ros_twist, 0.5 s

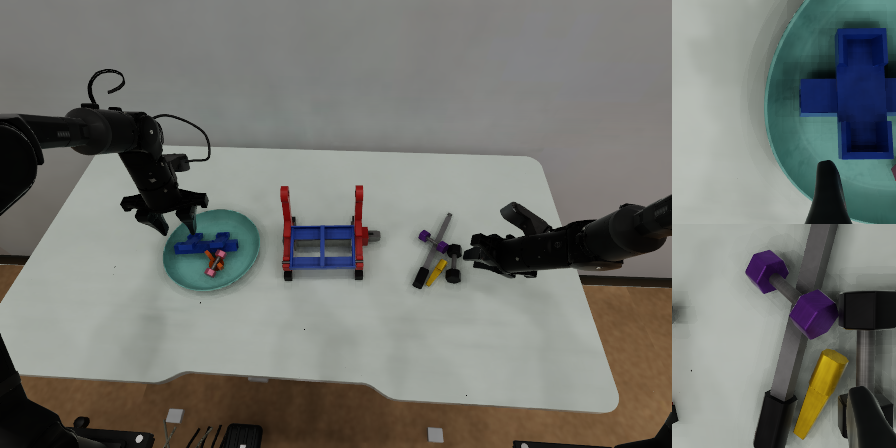R 364 -257 60, 34 44 -83, -14 -85 -51, 22. L 383 316 96, -10 -1 -99, 12 -99 0, 47. Camera 10 -9 658, 58 3 -82, 6 -100 0

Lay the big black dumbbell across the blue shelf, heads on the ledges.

right_twist: {linear: {x: 0.010, y: 0.013, z: -0.029}, angular: {x: -0.02, y: 0.00, z: -0.02}}
right_gripper: {position: 0.016}
left_twist: {linear: {x: 0.000, y: 0.000, z: 0.000}, angular: {x: 0.00, y: 0.00, z: 0.00}}
left_gripper: {position: 0.047}
